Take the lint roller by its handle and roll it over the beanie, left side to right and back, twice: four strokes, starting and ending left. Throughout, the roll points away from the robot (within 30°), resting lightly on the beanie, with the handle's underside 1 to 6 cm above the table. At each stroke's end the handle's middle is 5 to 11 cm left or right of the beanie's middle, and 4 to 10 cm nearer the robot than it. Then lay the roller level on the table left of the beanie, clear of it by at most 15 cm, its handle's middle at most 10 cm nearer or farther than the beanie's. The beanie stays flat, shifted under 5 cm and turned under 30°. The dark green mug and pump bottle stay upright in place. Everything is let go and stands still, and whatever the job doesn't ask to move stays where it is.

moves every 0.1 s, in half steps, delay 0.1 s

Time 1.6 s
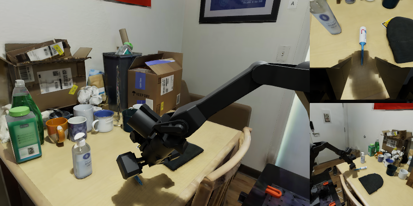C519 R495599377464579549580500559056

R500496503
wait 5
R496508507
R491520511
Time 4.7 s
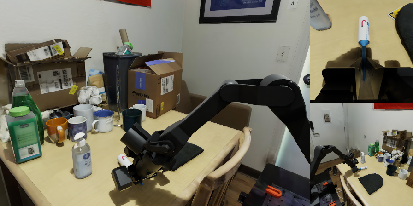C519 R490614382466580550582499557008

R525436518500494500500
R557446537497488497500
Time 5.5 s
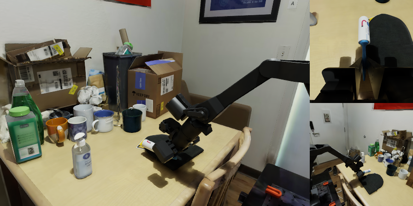C519 R518603400462584538570499572008

R543506528499492499500
R517500512
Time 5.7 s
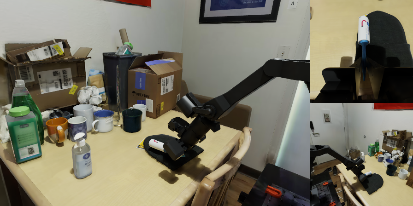C519 R524604404461585535566500575008

R506500503
hold
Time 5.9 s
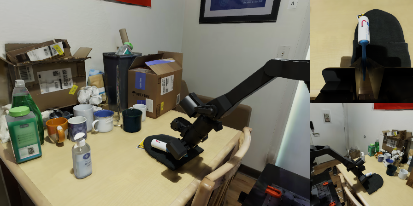C519 R526605405461585534566500575008

hold
hold
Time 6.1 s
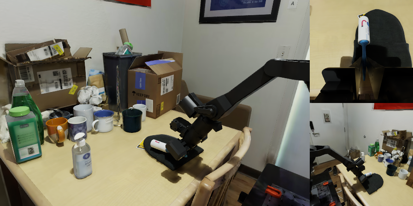C519 R526605405461585534566500575008

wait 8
R499504501499498499500
R496508501
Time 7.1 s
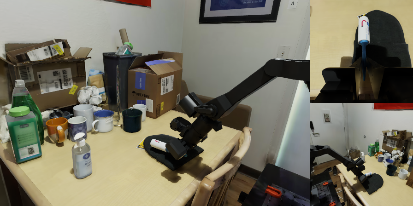C519 R525604405461585534566500575008

R496514501499500496500
R497520500496500496500
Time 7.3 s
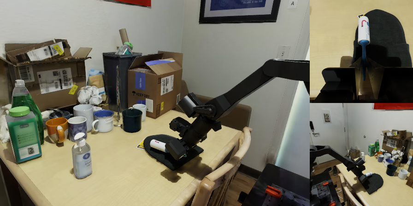C519 R525605405461586534565500576008

R497516500496500496500
R500514500
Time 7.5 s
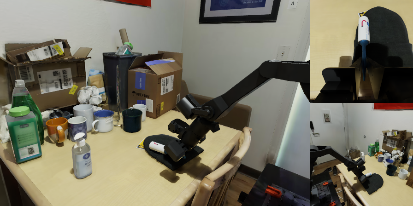C519 R525607405462587533565500576008

R511508512
R519506520497500497500
